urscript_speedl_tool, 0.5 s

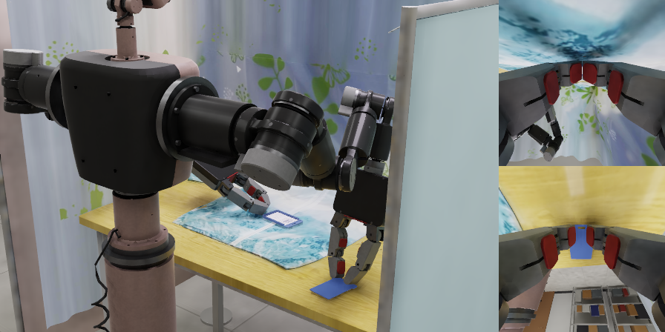R 226 738 1312, -24 94 -23, 67 -1 -74, 27. L 53 733 1717, 76 50 -41, 47 1 88, 3. Camera 752, 0 33 95, 100 0 0

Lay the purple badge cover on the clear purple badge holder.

speedl(in_tool([-0.025, -0.010, 0.006, -0.01, -0.07, -0.07]), a=5) # right
rq_move(191) # right
speedl(in_tool([0.000, 0.000, 0.000, 0.00, 0.00, 0.00]), a=5) # left
rq_move(248) # left
